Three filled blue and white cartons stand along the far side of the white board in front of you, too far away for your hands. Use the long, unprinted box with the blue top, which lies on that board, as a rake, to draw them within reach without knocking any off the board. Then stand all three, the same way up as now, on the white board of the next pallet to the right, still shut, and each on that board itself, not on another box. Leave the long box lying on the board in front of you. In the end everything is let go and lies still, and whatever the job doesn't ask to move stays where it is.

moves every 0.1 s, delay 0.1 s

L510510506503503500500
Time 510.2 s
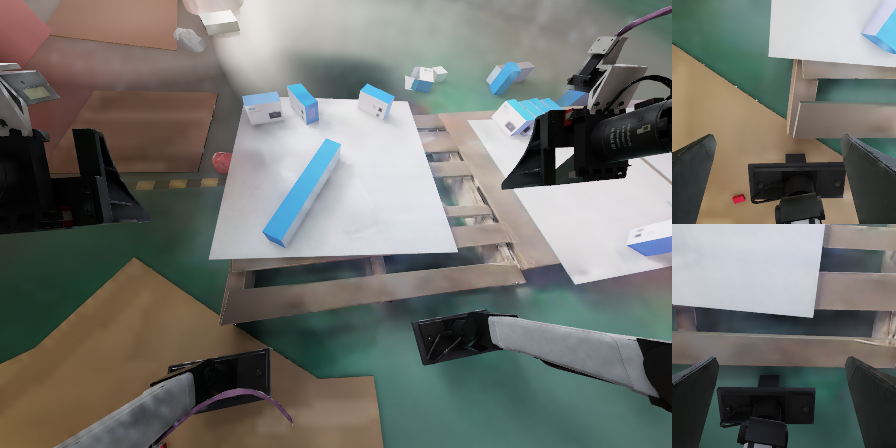C566 R593568309493587548599501514087 L424567284496590544599496516087

L520519511507507499500
L525521509508508499500
L529518507509508498500
L532518509511509497500
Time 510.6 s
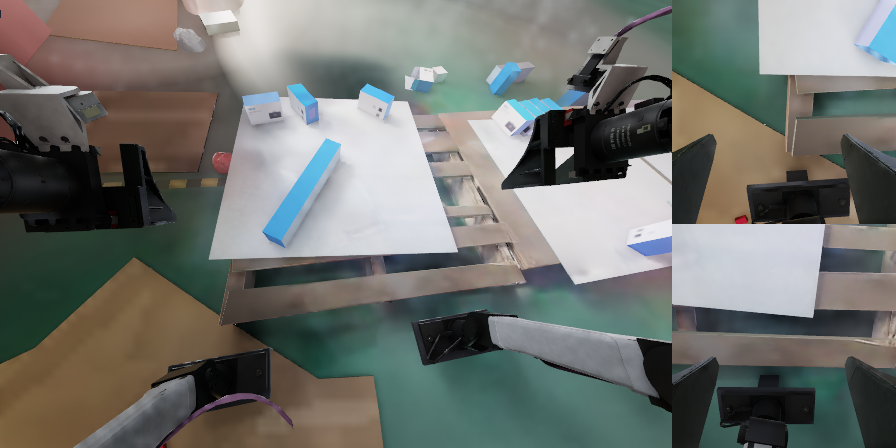C566 R593568309493587548599501514087 L429574288499587549600497508087

L530518508509508496500
L530520508509508496500
L531521510510509496500
L530518508509509496500
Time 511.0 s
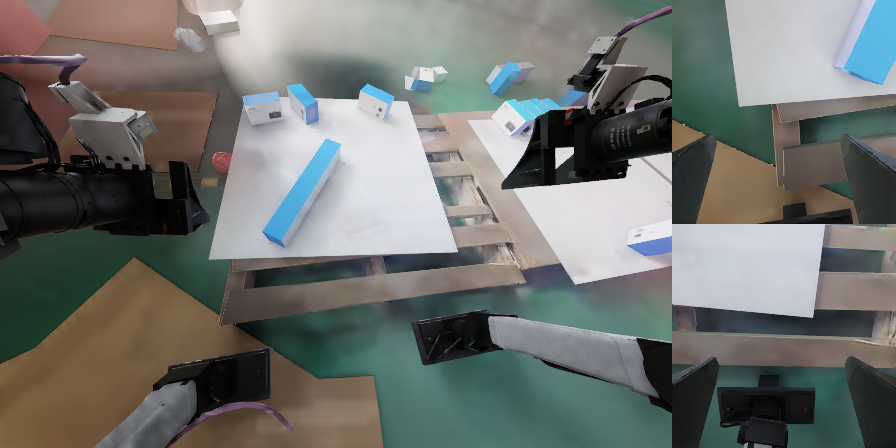C566 R593568309493587548599501514087 L437582293505581559600496497087

L530519507509509496500
L531520510510509497500
L530519507508509497500
L530520508508509497500
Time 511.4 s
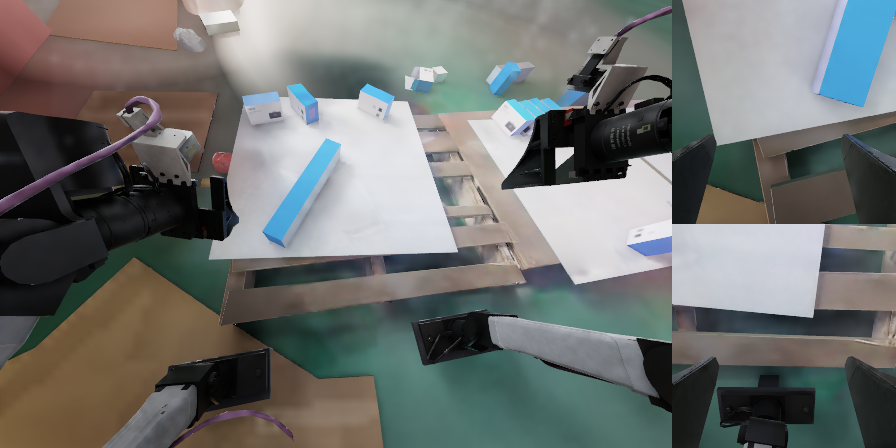C566 R593568309493587548599501514087 L448591298514573567599495485087

L530521510510509497500
L528519507508509497500
L528521506507509496500
L528519509509509496500
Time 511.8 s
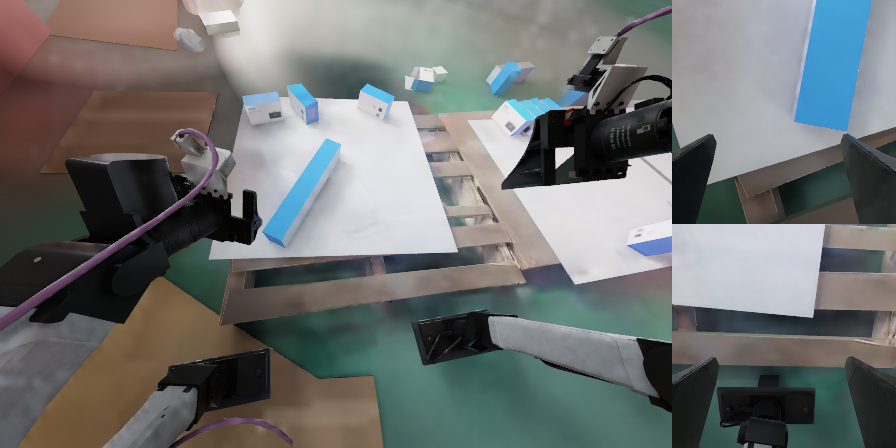C566 R593568309493587548599501514087 L456599302521565573597496475087

L528520507507509497500
L520515502503507498500
L516513502502506498500
L515511504503505498500
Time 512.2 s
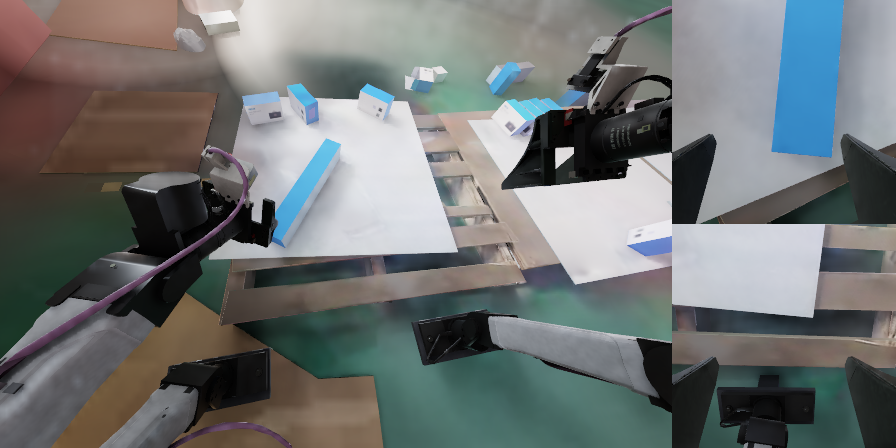C566 R593568309493587548599501514087 L462604305528559576595497468087

L516512504503506498500
L514512502502505499500
L512509501502505499500
L511507501502504499500
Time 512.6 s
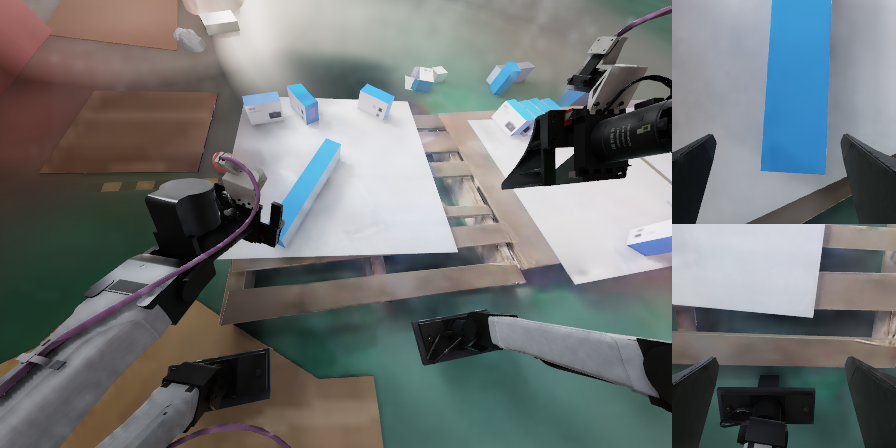C566 R593568309493587548599501514087 L466607306531556577593497464087

L510507502502504499500
L510507501502504499500
L510507501501504499500
L509506500501504499500
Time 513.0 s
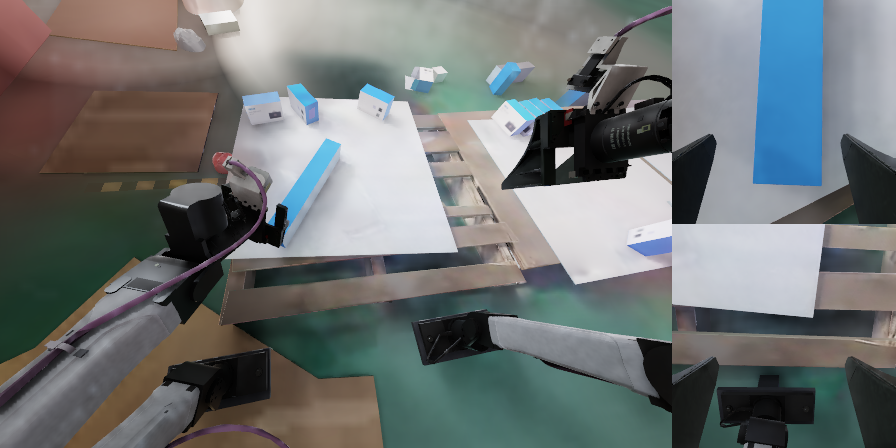C566 R593568309493587548599501514087 L468609307533554577593498462087

L507503500501503500500
L505502499
L504500499
L503500499
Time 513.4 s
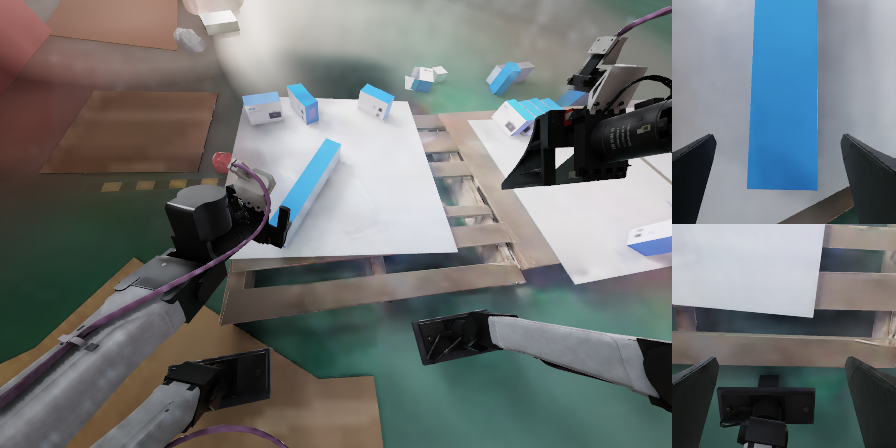C566 R593568309493587548599501514087 L469610307534554577592498461087

L503500499
L503500499
L503500500
hold
hold
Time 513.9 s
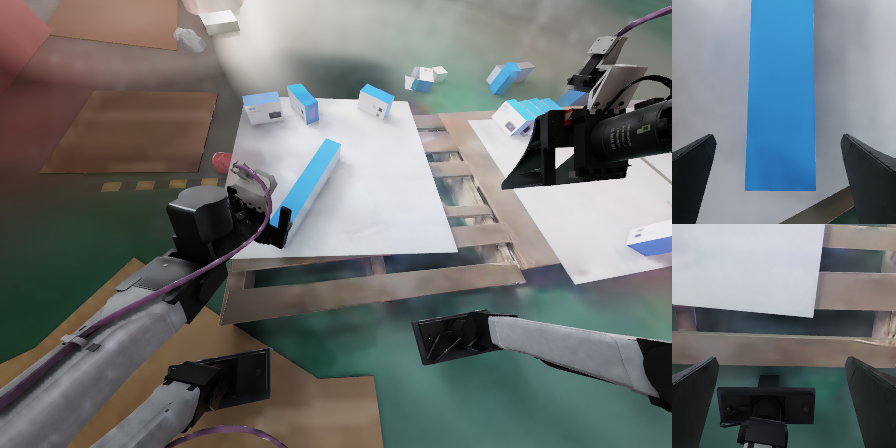C566 R593568309493587548599501514087 L470610307535553577591498460087

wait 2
L503513507499500500500
L506526514
L506533514496500500500
L505533511495500501500
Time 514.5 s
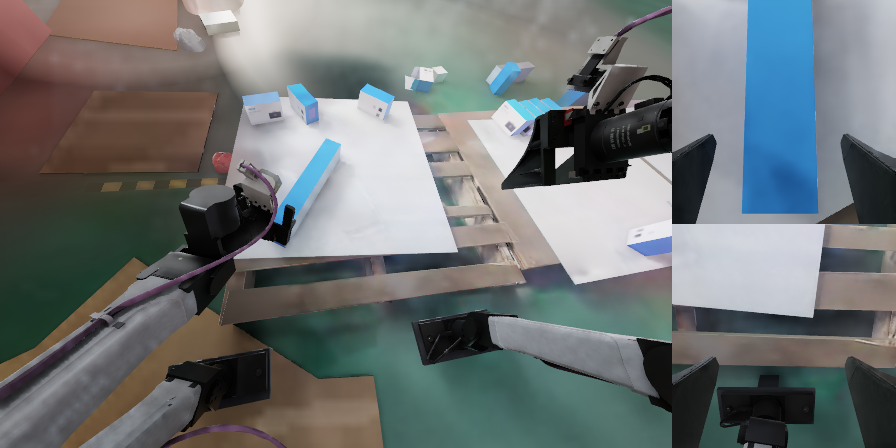C566 R593568309493587548599501514087 L471615311536553577591498459087

L504525512
L504520512
L503517510498499500500
L502511506
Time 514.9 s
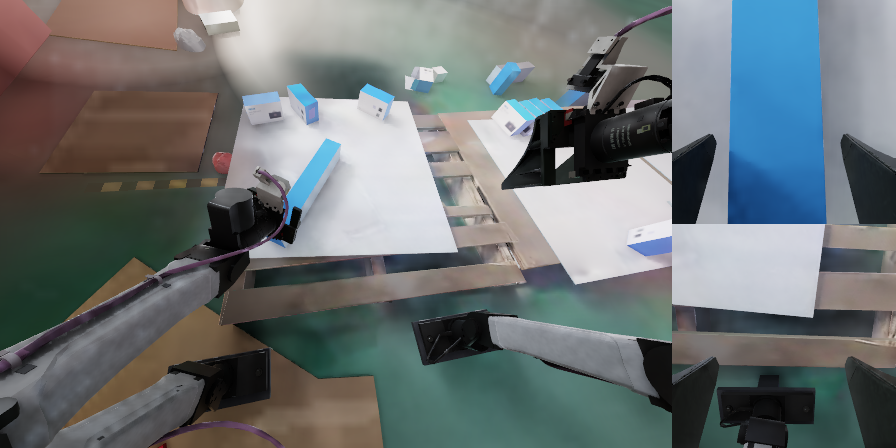C566 R593568309493587548599501514087 L473624314536555575591498458087

L502507507
L502503509
L501504509
L500503507
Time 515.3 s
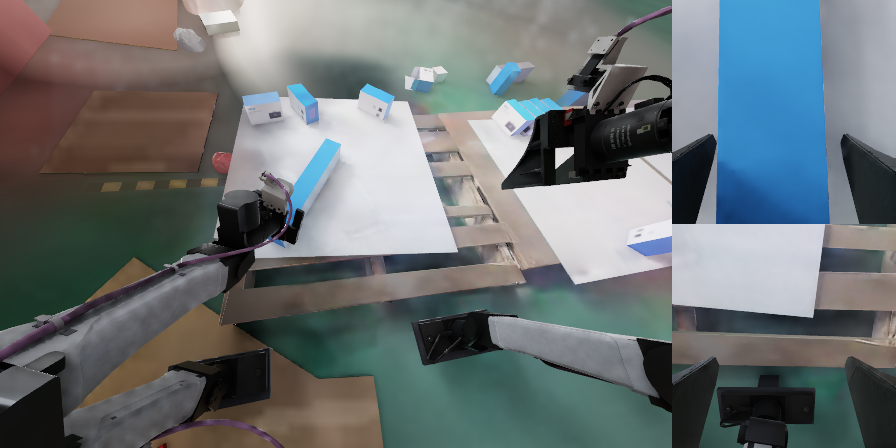C566 R593568309493587548599501514087 L474629315537557574590497457087

L500501508
L500501508
L501503508
L500503507
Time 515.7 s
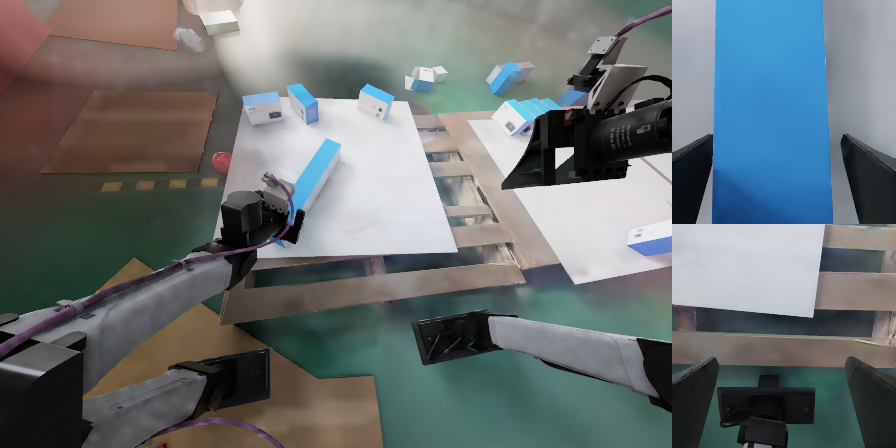C566 R593568309493587548599501514087 L474630316537556574590497457087

L499502506
L499502505
L499502504
L499502504
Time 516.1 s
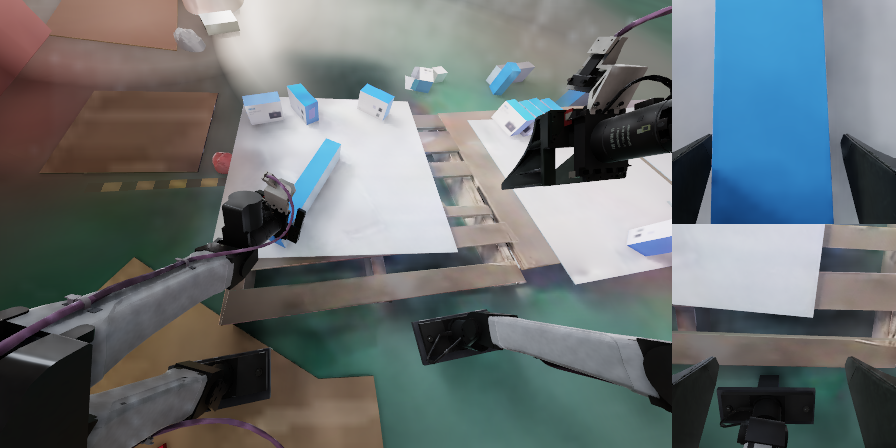C566 R593568309493587548599501514087 L475630317537555575590497457087

L499502504
L499502504
L498501502
L498502501
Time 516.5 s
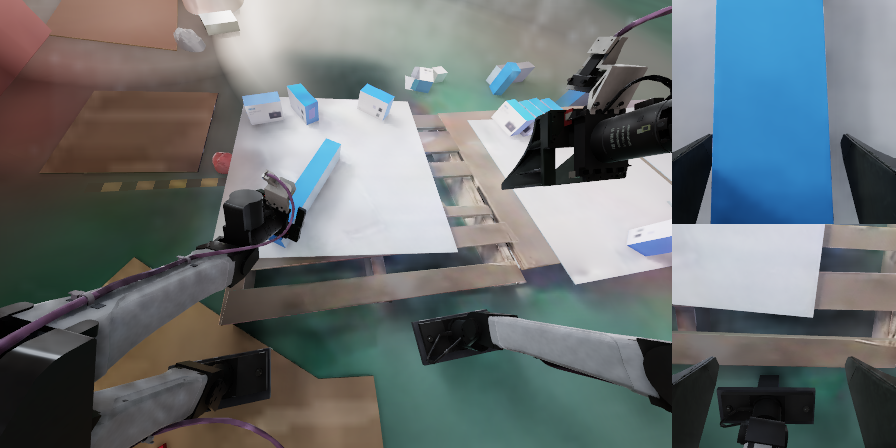C566 R593568309493587548599501514087 L475630318537555575590497457087

L498502500
L498501500
L498501500
L498501500
L498501500
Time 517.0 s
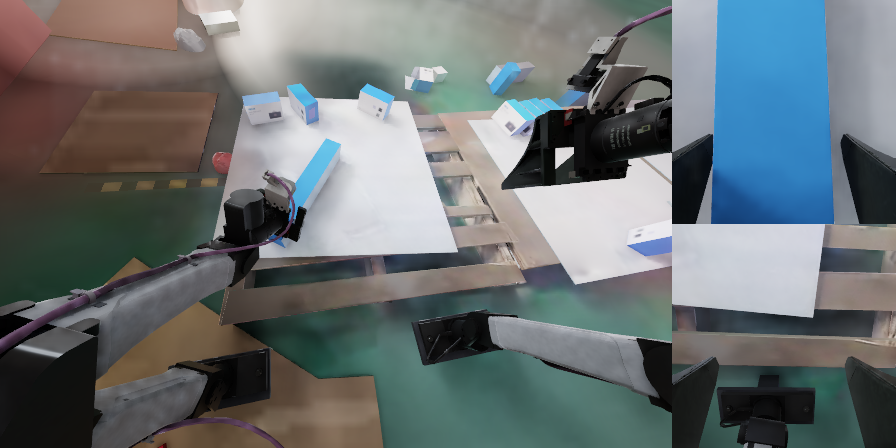C566 R593568309493587548599501514087 L475630318537555575591497458087

L498501500
L498501500
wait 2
L499501499499499501460
L499501499499499501460
L498501499500499501460
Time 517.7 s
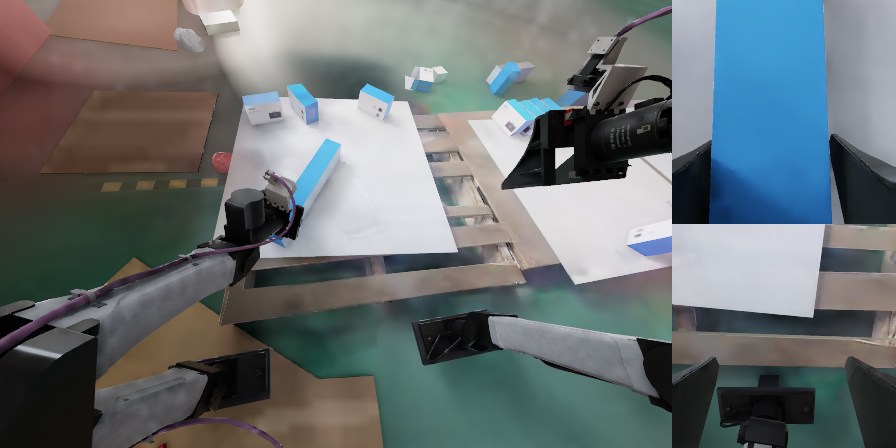C566 R593568309493587548599501514087 L475630318536556575591497458063

L499502498499500500460
L500502498499500500460
L500502498499501500460
L500502498499501500460
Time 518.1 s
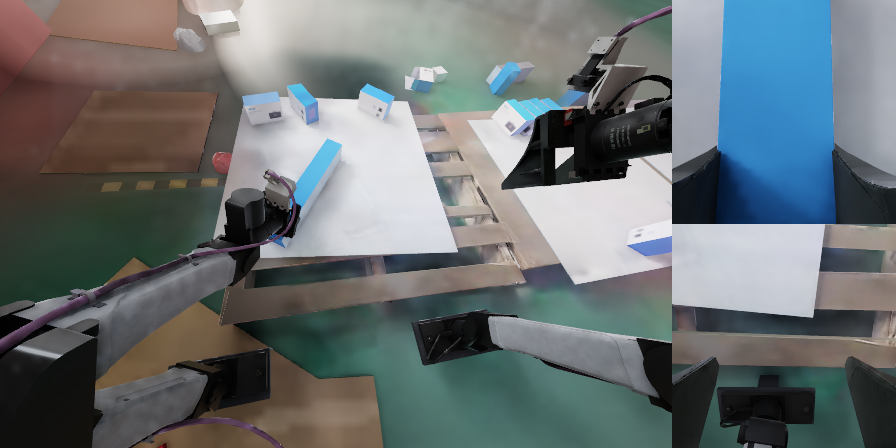C566 R593568309493587548599501514087 L475630318536556575591497459054

L501478498500501499490
L501454499501501499490
L501430503505500498490
L502412513511500497490
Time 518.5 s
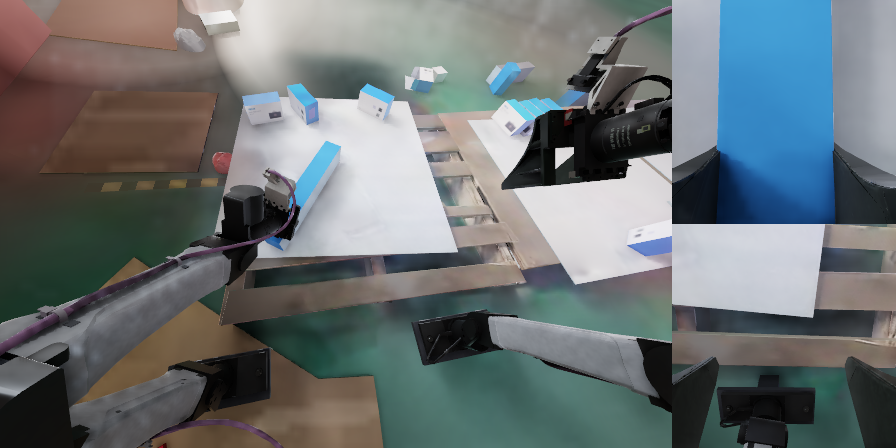C566 R593568309493587548599501514087 L474628315534563570591496459055

L504421519514500496490
L498415532519498501490
L498430528518498501490
L491424532519496506490
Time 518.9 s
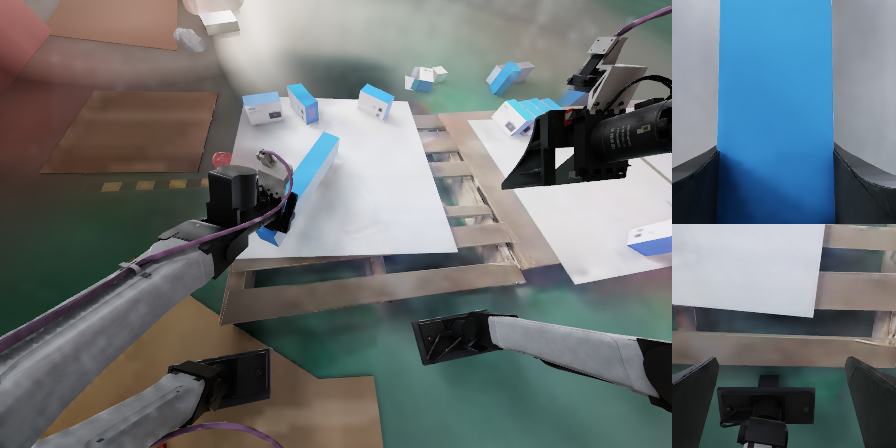C566 R593568309493587548599501514087 L473616316531565570592499461055

L484423536520493510490
L488429533520495508490
L485431536520494510490
L480444535517492514490
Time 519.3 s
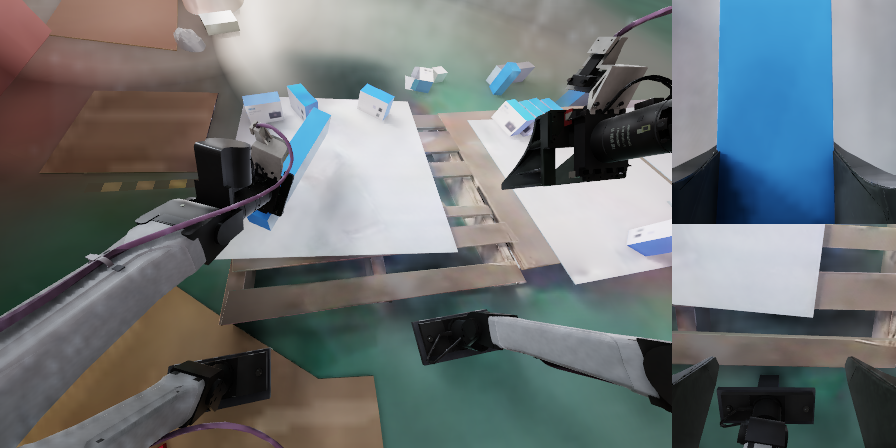C566 R593568309493587548599501514087 L468605323519562576593512466055

L476446541517490517490
L472452542517489519490
L470456541516488521490
L470459541515488522490
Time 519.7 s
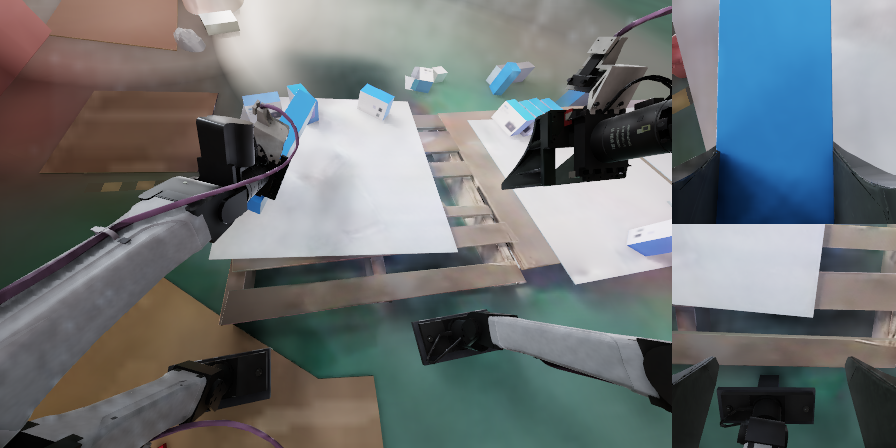C566 R593568309493587548599501514087 L460601333498558581591536477055

L469457542515488522490
L468456541515488522490
L468455540514488522490
L468456539513487522490
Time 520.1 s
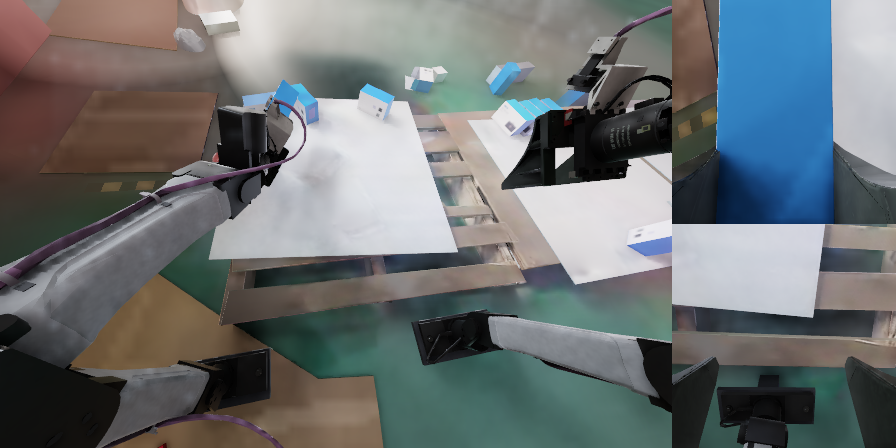C566 R593568309493587548599501514087 L453601343479553582582556486055

L466457538512487523490
L463458537512486523490
L461458536510485523490
L461458534509485523490
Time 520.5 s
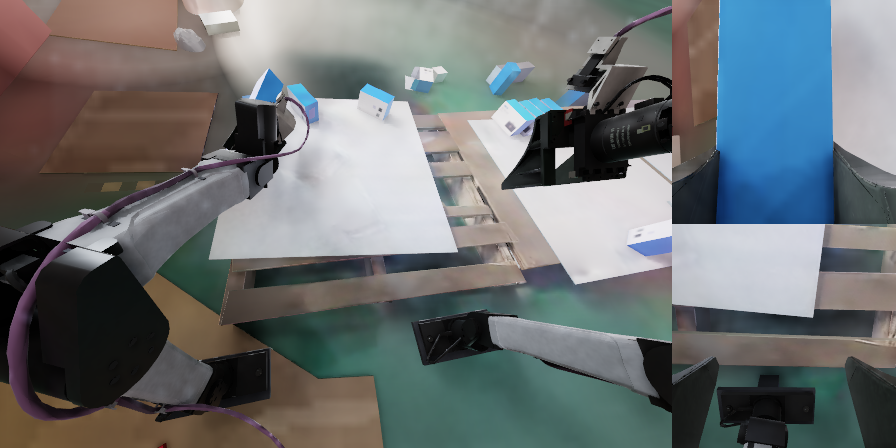C566 R593568309493587548599501514087 L445600355458543580566575494055

L462457534508485523490
L462457532507486523490
L463458531507486523490
L463463529505486523490
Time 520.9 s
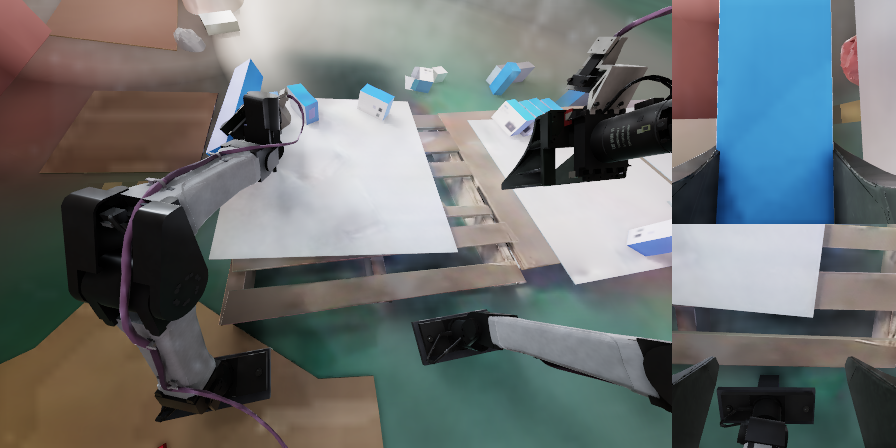C566 R593568309493587548599501514087 L436599366440530574545589500055

L463468528503485523490
L464475526502486522490
L465479525501486522490
L470488521499488519490
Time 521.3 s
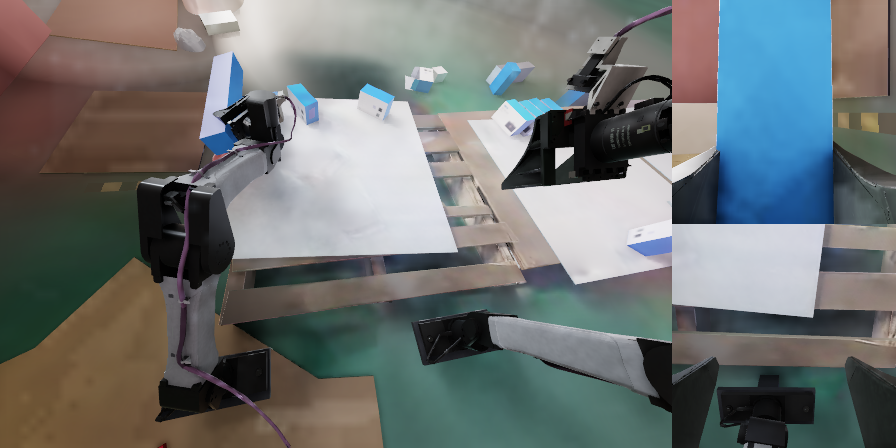C566 R593568309493587548599501514087 L426601377426515566522597502055

L475495518498489516490
L483489510501493510490
L491492505503496505490
L496492503506498500490
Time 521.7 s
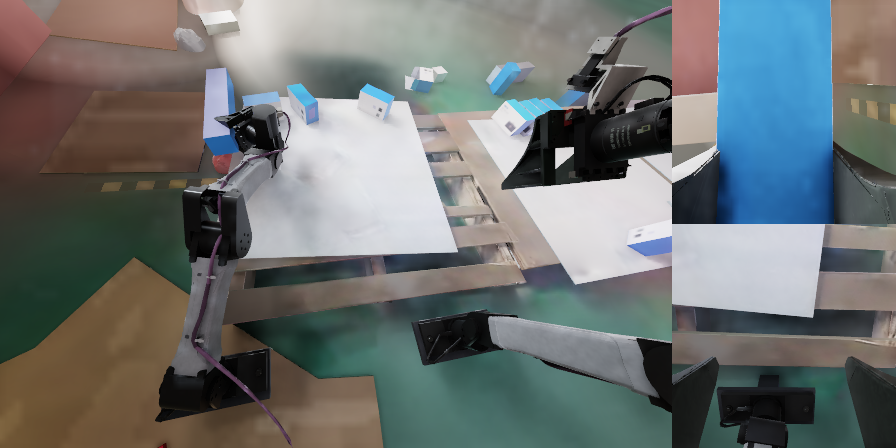C566 R593568309493587548599501514087 L420614383418510557505599490055

L499493504508499498490
L499489504509499497490
L500491504509499497490
L501489505511500496490
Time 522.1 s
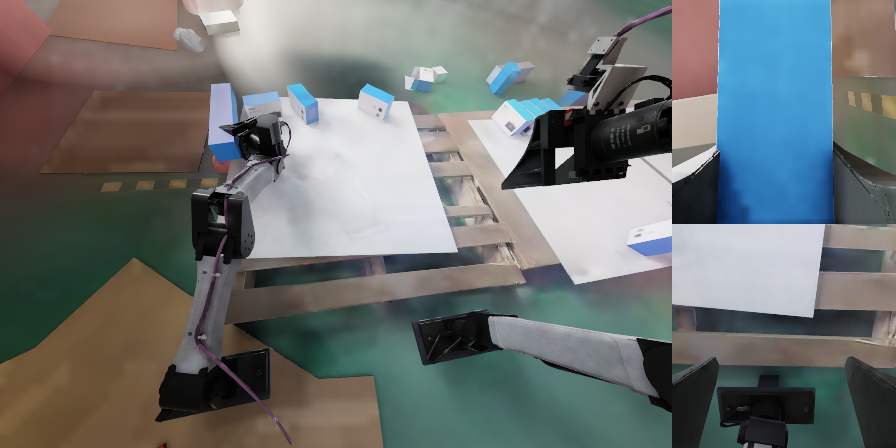C566 R593568309493587548599501514087 L420620383418511556504599486055

L502487505511500496490
L502486506511500496490
L502484506512500496490
L502482506512500496490
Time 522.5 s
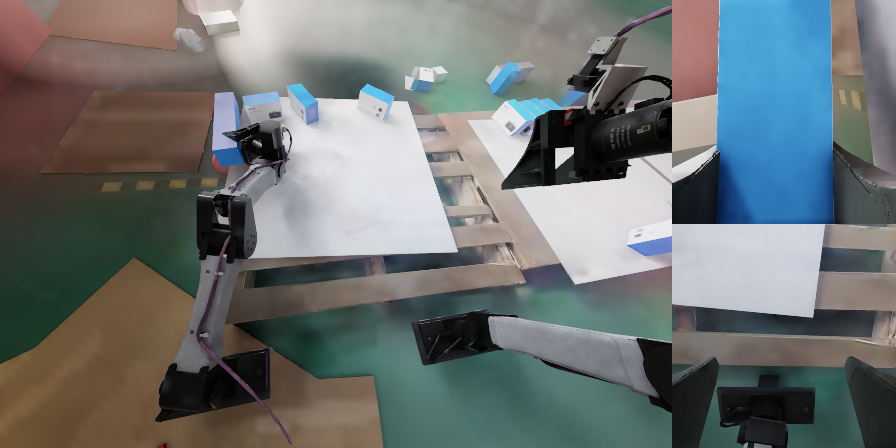C566 R593568309493587548599501514087 L419625382417513555505599484055

L502482506511500496490
L502484506510500497490
L502486506510501497490
L502487506509501497490
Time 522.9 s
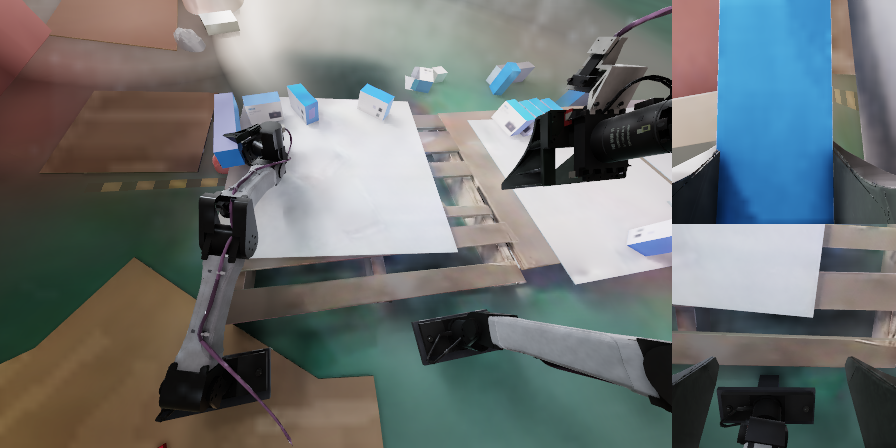C566 R593568309493587548599501514087 L419626382417514554506599485055

L502486506509501497490
L502485506509501497490
L502484506508501498490
L502483507508501498490
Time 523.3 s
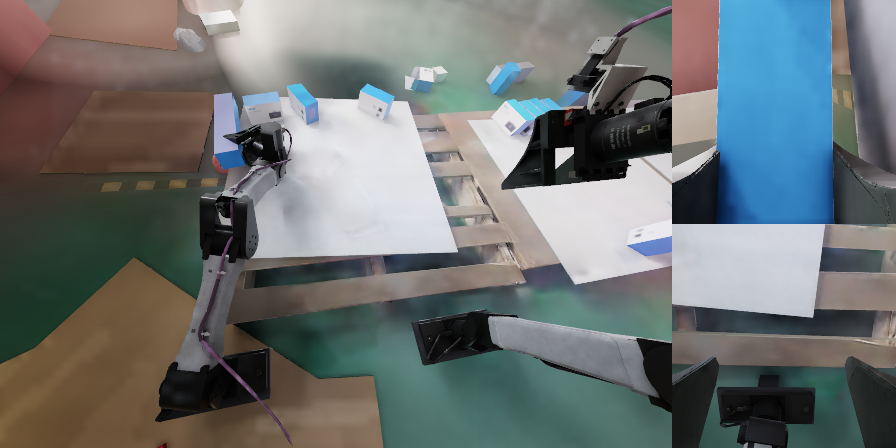C566 R593568309493587548599501514087 L419627382417514554507599486055

L502483507508502498490
L502483506508502498490
L502483506507502498490
L501484505507502498490
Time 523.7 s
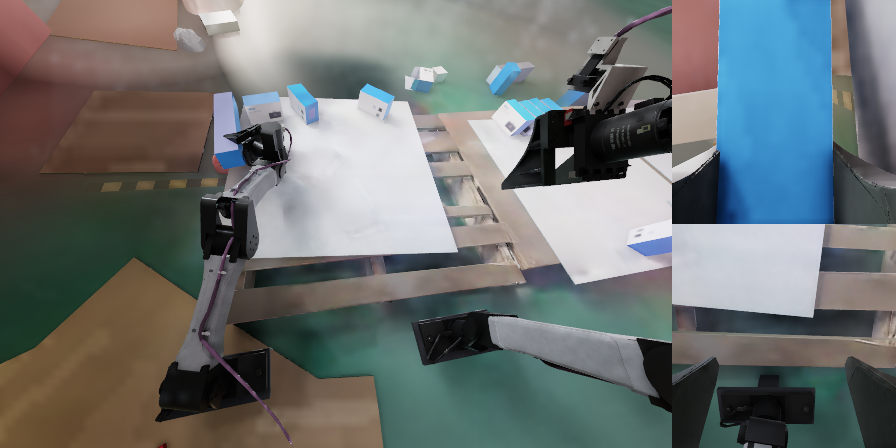C566 R593568309493587548599501514087 L419627383417513554507599487055

L501485504506501498490
L501486503505501499490
L500487502504500499490
L500490501
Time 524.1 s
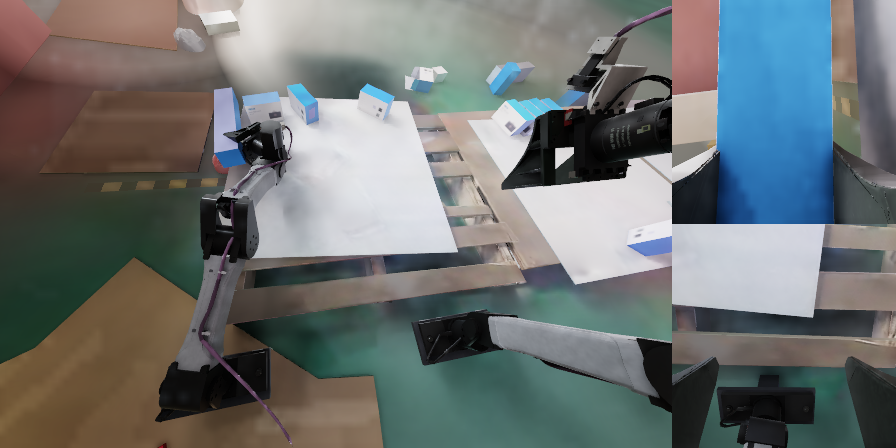C566 R593568309493587548599501514087 L420626384418512555508599490055

L500490501
L500493500
L500494500
L500495499
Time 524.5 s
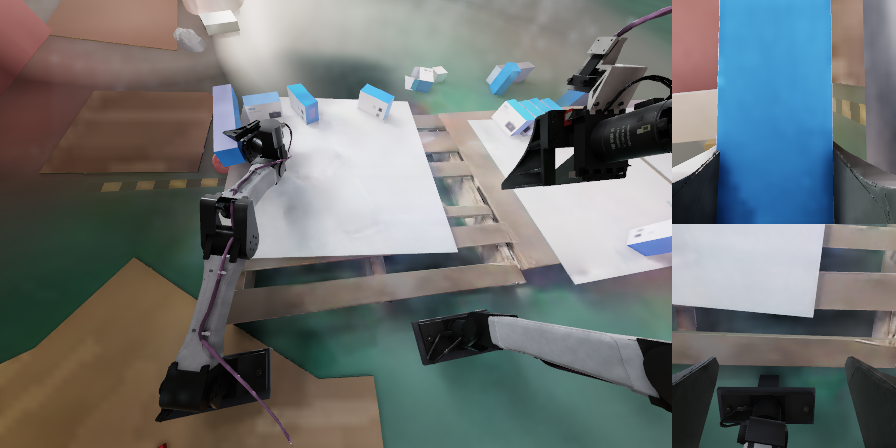C566 R593568309493587548599501514087 L420624384418512556509599492055

L500495499
L500495499
L500495499
L500495500
L500496500
L500496500
L500496500
L500496500
L500497500
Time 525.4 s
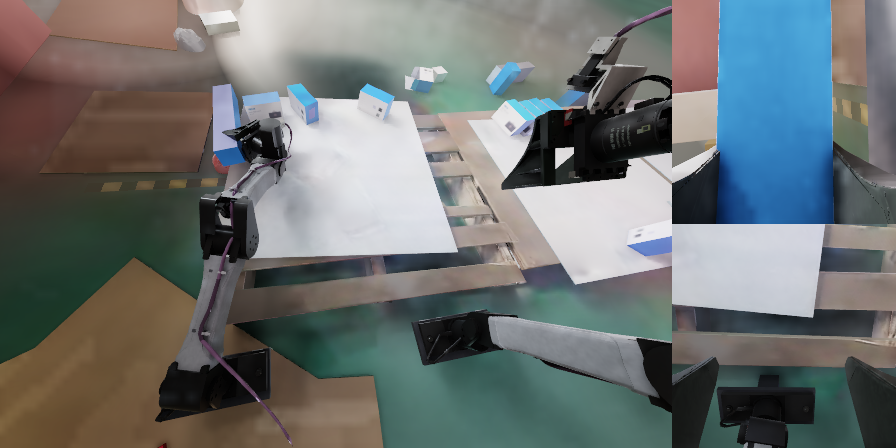C566 R593568309493587548599501514087 L420624384418512556509599492055

L500499499
hold
hold
L500502499
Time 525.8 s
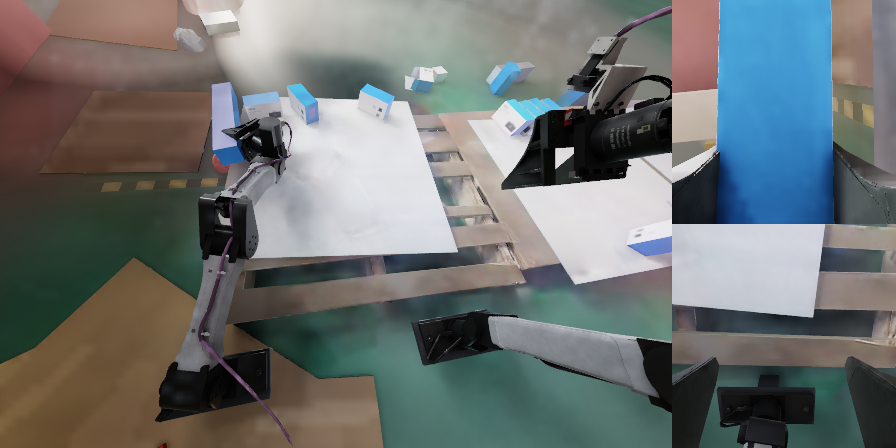C566 R593568309493587548599501514087 L420623384418511556509599493055

L500504499
L500504499
L500504499
L501503510499507501490
L503502521499515501490
L506502531498523501490
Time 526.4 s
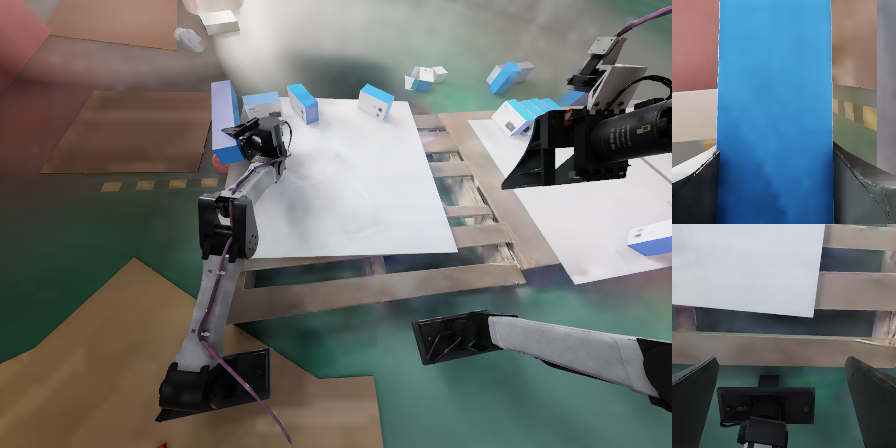C566 R593568309493587548599501514087 L420622385419510557509599495055

L510504536496528501490
L510502537497530501490
L512500538498532501490
L520499536498533501490
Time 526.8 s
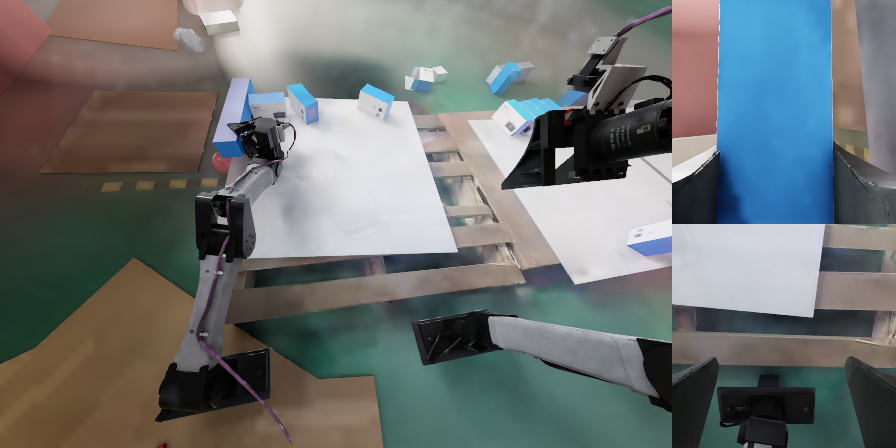C566 R593568309493587548599501514087 L422623393433511573508599492055

L526499534498535501490
L534499530499535501490
L540498528500536501490
L547498524500536501490
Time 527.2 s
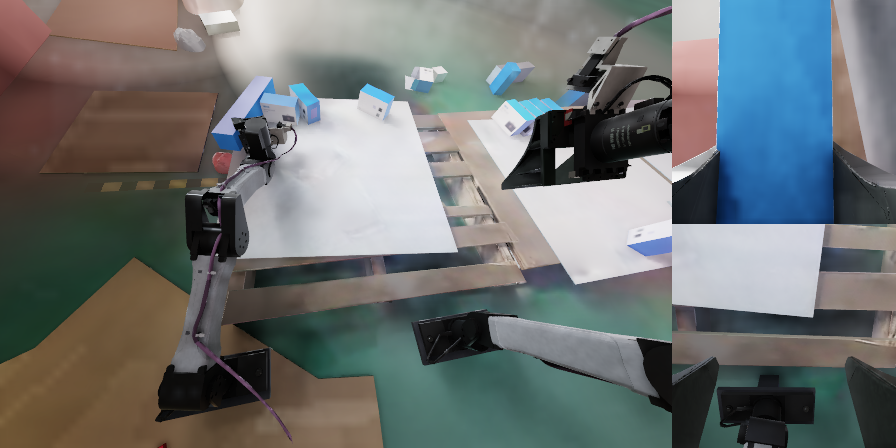C566 R593568309493587548599501514087 L425624399454513588506599489055

L554498520500537501490
L560497513500536501490
L564497508500535500490
L566496500500531501490
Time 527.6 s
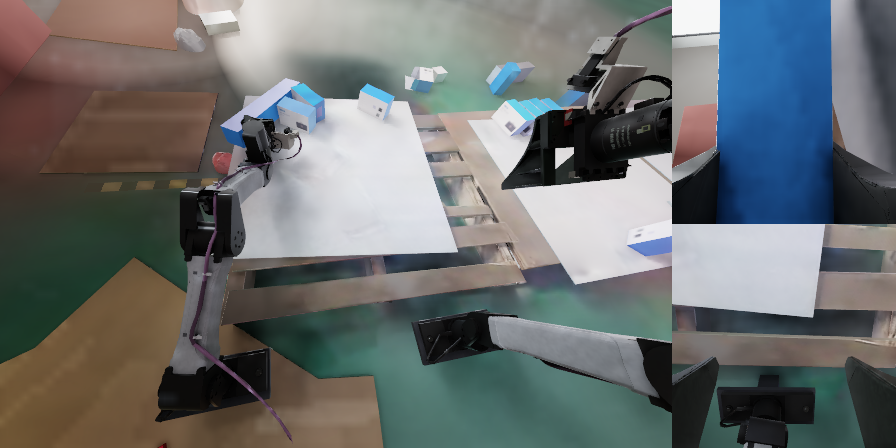C566 R593568309493587548599501514087 L434624403479513597503599487055

L572496495501531501490
L575497491501529501490
L575498487500527500490
L572499483500525500490
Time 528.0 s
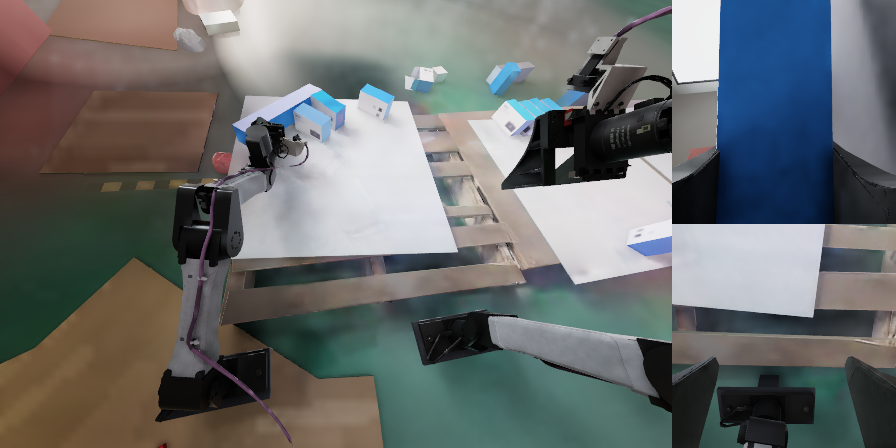C566 R593568309493587548599501514087 L449624399500513599501599487056

L567499481500523501490
L564500479500521501490
L561501476500520501490
L559501474500519500490
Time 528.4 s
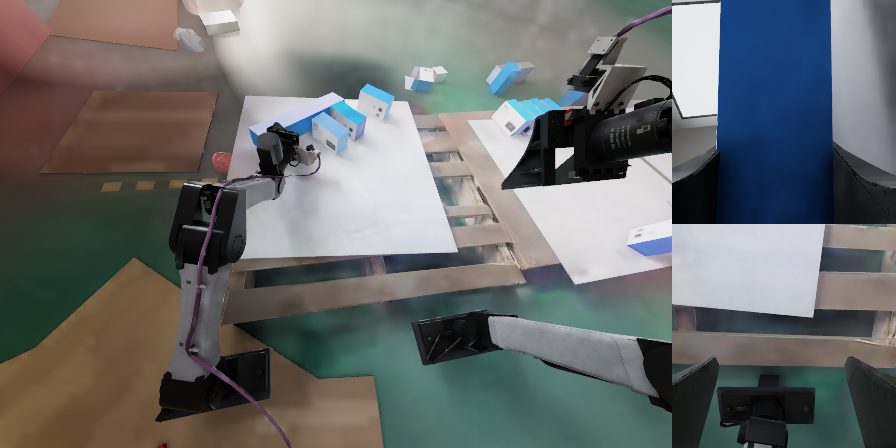C566 R593568309493587548599501514087 L462623394512513598499599487056

L558502472500518500490
L558502471500517500490
L557502470500516500490
L555503468500515500490
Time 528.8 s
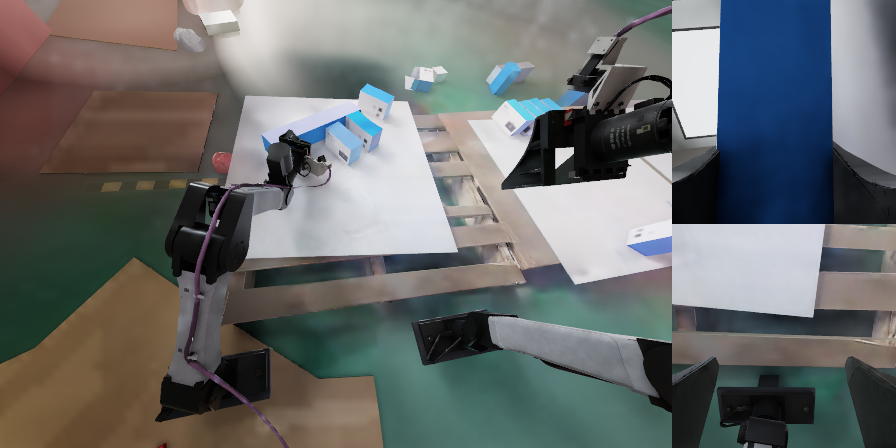C566 R593568309493587548599501514087 L474623385521513597498599487056

L553503467500514500490
L551504467500512501490
L548505466499511501490
L546505465499509501490
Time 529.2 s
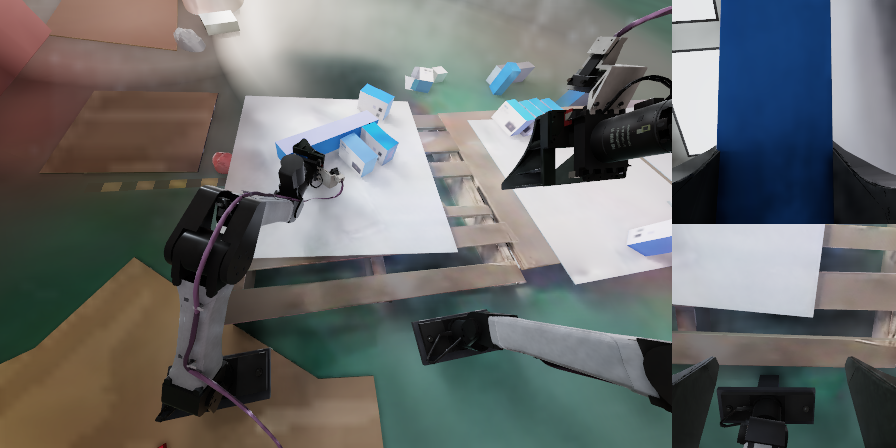C566 R593568309493587548599501514087 L486623375528512595497599488056

L544505465499509500490
L544505465500508500490
L543505464499507500490
L535506472499506500490
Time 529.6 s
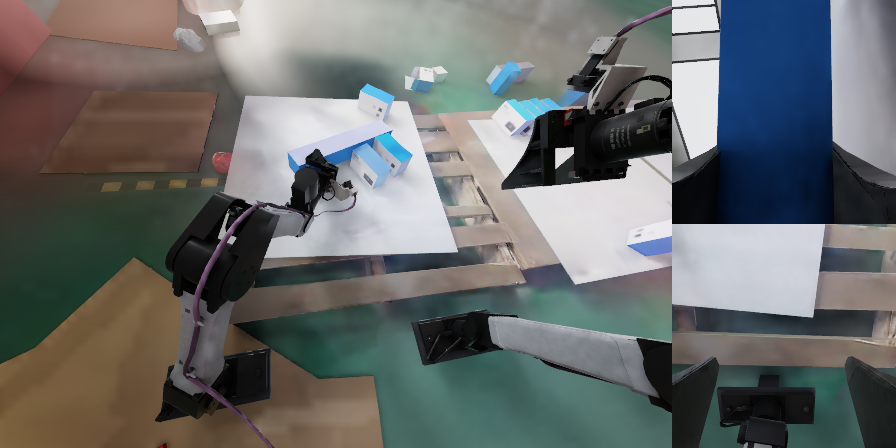C566 R593568309493587548599501514087 L496623364531512594496599489055

L520492490496505496490
L505479506493503491490
L495465517492501487490
L494454523494500484490
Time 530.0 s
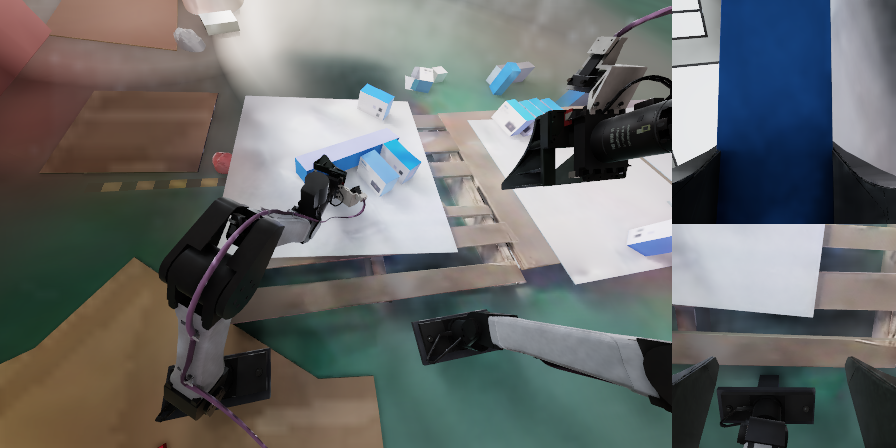C566 R593568309493587548599501514087 L501622360532519593498598481055

L495460521498500486490
L497472514501501490490
L501489508501502494490
L504501506499503498490
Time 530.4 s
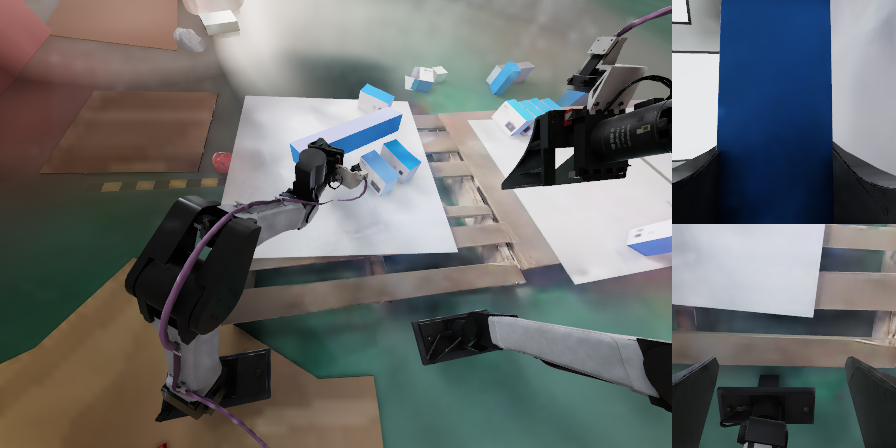C566 R593568309493587548599501514087 L499610364531518593509597478055

L503502506500503499490
L503501506500503499490
L502500506
L500503504
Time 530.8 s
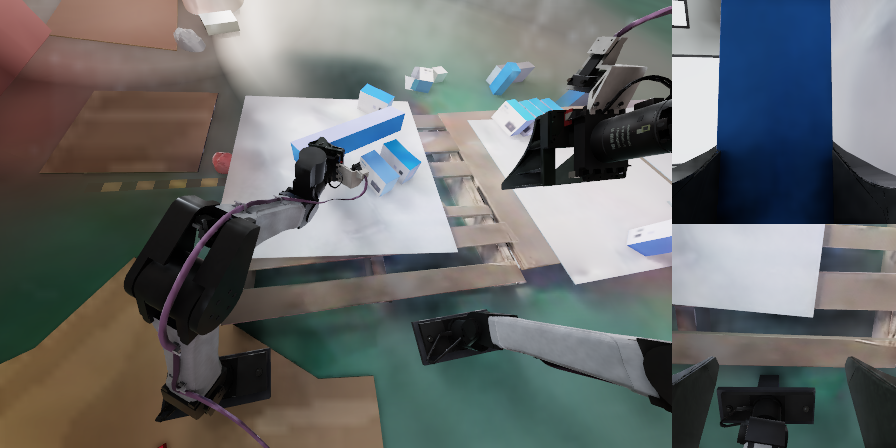C566 R593568309493587548599501514087 L500609365534517593510597478055

L499508502
L500510501
L500510501
L500510501
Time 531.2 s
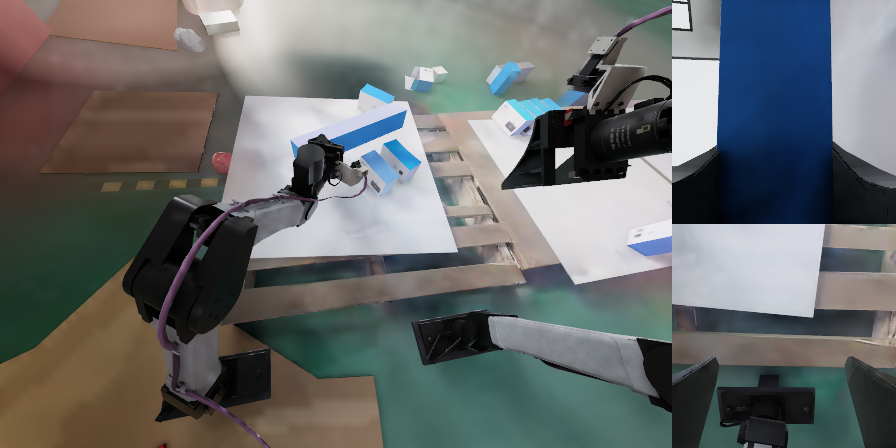C566 R593568309493587548599501514087 L500608366535517592511597478055

L500508500
L500504500
hold
hold
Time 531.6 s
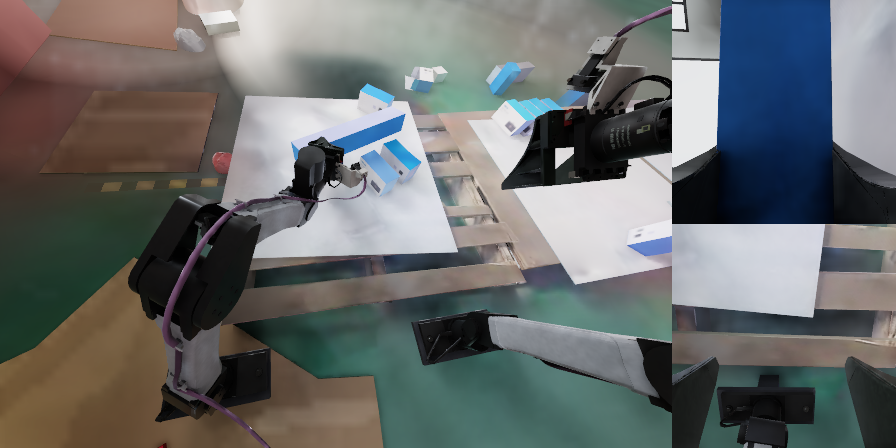C566 R593568309493587548599501514087 L500610366535518592510597477055

hold
R496508512503497501500 L500500499497496496490
R492516524506495502500 L500500499494493493490
R488523528506493503500 L501499498492491490490
R484523527506490503500 L501496497492489488490
R481522528507489503500 L503492496493489487490
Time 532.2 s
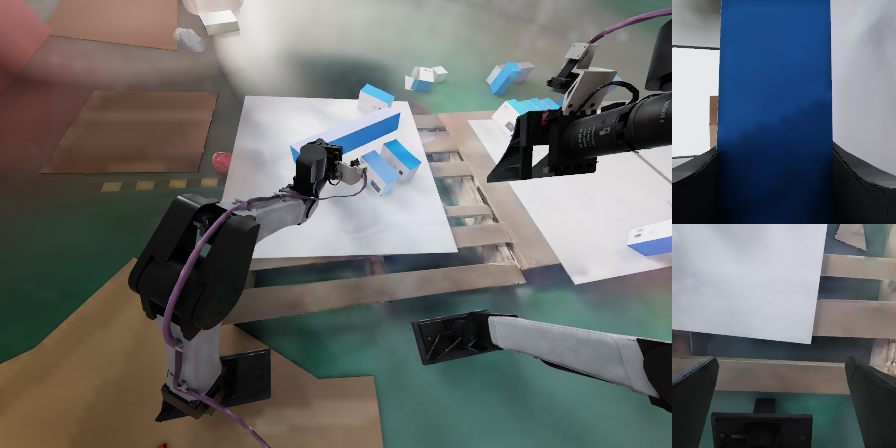C566 R592574318491584554599501516087 L499613366530523592517594471055

R481522527508489504500 L505489495494489486490
R481524527507489504500 L505487495494489486490
R482525527506489504500 L504485495494488485490
R481525528506488504500 L504483495494488485490
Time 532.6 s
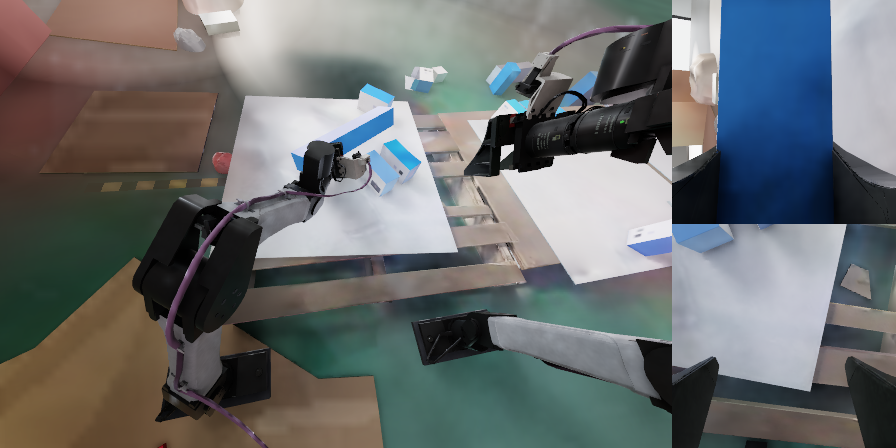C566 R588581330484577562597501524087 L499615366523530592530588463055

R481528529506488503500 L504481495495488485490
R480529529506488503500 L504479495495488485490
R480528528505488503500 L504479495495488486490
R480528528505488504500 L505478496496488485490
